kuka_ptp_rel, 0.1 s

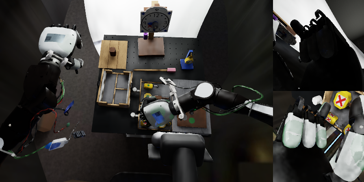R joints -25 -72 58 -111 46 -30, 328 33 64, 12 8 -99, 51 -86 0, 39, tips 40 103 69, 43 42 78, 23 76 1, 39 72 -12, 53 71 -25. L joints -1 -19 38 -97 -24 159, 445 296 247, 35 -55 -76, 93 9 37, 33, tips 33 -102 76, 36 -46 84, 15 -76 10, 30 -76 -4, 44 -76 -15. Camera 114 81 784, 36 2 -93, 6 -100 0

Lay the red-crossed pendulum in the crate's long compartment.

R: PTP_REL {A1 -0.17, A2 -0.32, A3 0.19, A4 0.09, A5 0.04, A6 -0.84}
R: GRIP(46.9)
L: GRIP(29.6)
